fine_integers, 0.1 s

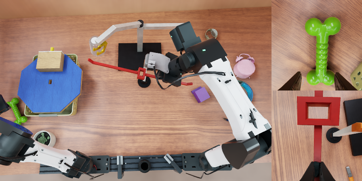R 299 -51 246, 8 47 -88, 98 -18 -1, 7. L 231 596 93, 14 8 -99, 52 -85 1, 39. Camera 33 31 895, 32 0 -95, -2 -100 -1
29889,-5059,24558,-21298,-17631,-5288,745,23079,59601,9333,-29802,-8351,-2446,3934

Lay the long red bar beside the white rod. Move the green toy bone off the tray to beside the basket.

28348,-5425,20442,-21852,-18109,-4355,0,23084,59605,9338,-29795,-8334,-2467,3986
